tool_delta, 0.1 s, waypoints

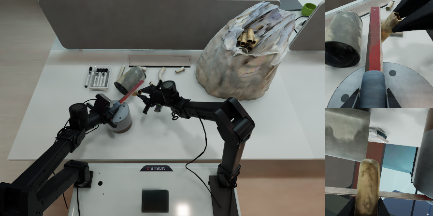R -95 746 517, -82 34 45, -43 16 -89, 22. L -204 747 438, 54 42 73, 79 4 -61, 26. Camera 879, 1 86 51, 100 -1 0

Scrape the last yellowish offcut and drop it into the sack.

R494498500500501499478 L491509500496497498474
